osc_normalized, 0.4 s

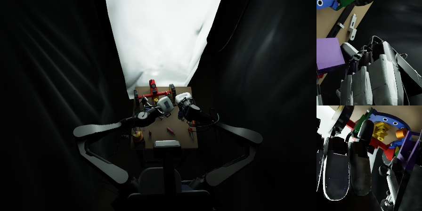R 431 -106 148, -7 55 -83, -100 2 9, 65, tips 47 118 64, 48 28 72, 27 74 -2, 39 71 -18, 48 69 -36. L 441 -2 154, 14 -23 -96, 61 -75 27, 32, tips 32 -108 65, 36 -40 72, 25 -74 9, 40 -72 -4, 57 -69 -15. Camera -100 38 1163, 49 -1 -87, 1 -100 1

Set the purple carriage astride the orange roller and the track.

[0.000, 0.000, 0.000, 0.000, 0.000, 0.000, -0.48, 0.000, 0.000, 0.000, 0.000, 0.000, 0.000, 0.000, 0.000, 0.000, 0.000, 0.000, 0.000, 0.000, 0.000, 0.000, 0.075, 0.055, -0.002, 0.240, -0.291, -0.149, 1.00, 0.000, 0.000, 0.000, 0.000, 0.000, 0.000, 0.000, 0.000, 0.000, 0.000, 0.000, 0.000, 0.000, 0.000, 0.000]
